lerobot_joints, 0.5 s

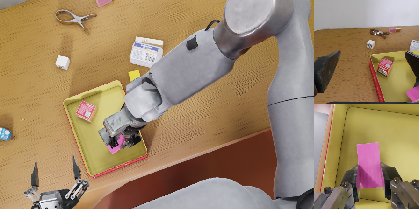R joints -145 -77 70 101 69 -20 -10, 313 55 53, -9 33 -94, 96 27 1, 29. L joints 127 -74 -34 -135 -10 -9 2, 295 208 223, 95 -17 -26, -17 -99 1, 88. Camera 98 20 1299, 22 -8 -97, -34 -94 0
{"right_j1.pos": -145.3, "right_j2.pos": -77.1, "right_j3.pos": 70.3, "right_j4.pos": 101.1, "right_j5.pos": 68.9, "right_j6.pos": -19.7, "right_j7.pos": -9.6, "right_grip.pos": 33, "left_j1.pos": 126.8, "left_j2.pos": -73.8, "left_j3.pos": -34.2, "left_j4.pos": -134.7, "left_j5.pos": -9.8, "left_j6.pos": -8.9, "left_j7.pos": 1.8, "left_grip.pos": 100}

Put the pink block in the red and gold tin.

{"right_j1.pos": -149.9, "right_j2.pos": -76.4, "right_j3.pos": 71.6, "right_j4.pos": 98.1, "right_j5.pos": 65.5, "right_j6.pos": -20.3, "right_j7.pos": -10.3, "right_grip.pos": 0, "left_j1.pos": 126.8, "left_j2.pos": -73.8, "left_j3.pos": -34.2, "left_j4.pos": -134.7, "left_j5.pos": -9.8, "left_j6.pos": -8.9, "left_j7.pos": 1.8, "left_grip.pos": 100}
